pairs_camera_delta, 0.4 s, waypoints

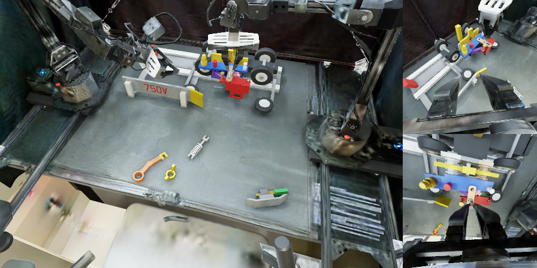R 97 -220 832, 5 54 84, 100 2 -7, 11. L -91 -219 814, 72 0 70, 51 69 -52, 45. Camera 708, -1 -59 -81

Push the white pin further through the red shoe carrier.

R: position x=-12 y=+5 z=-5 rotation rx=-1.6 ry=-1.7 rz=+0.3 grip=-11 | L: position x=+0 y=+0 z=+0 grip=-1
